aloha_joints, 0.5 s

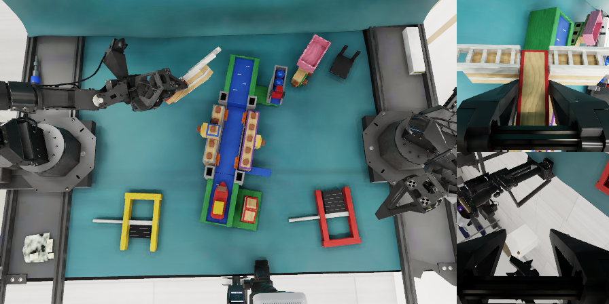R joints 59 -55 55 -32 45 148, -167 -284 261, -43 68 -60, 6 -64 -77, 49. L joints 17 -14 57 -58 -11 -24, 141 126 131, 39 -69 -61, 6 -64 77, 31. Camera -164 7 800, 21 0 -98, -2 -100 0
[0.305, -0.239, 0.999, -1.021, -0.185, -0.417, 0.48, 1.032, -0.963, 0.953, -0.557, 0.785, 2.590, 0.76]

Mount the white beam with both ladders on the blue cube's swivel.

[0.406, -0.319, 0.929, -0.785, 0.306, -1.338, 0.24, 1.032, -0.963, 0.953, -0.557, 0.785, 2.590, 0.76]
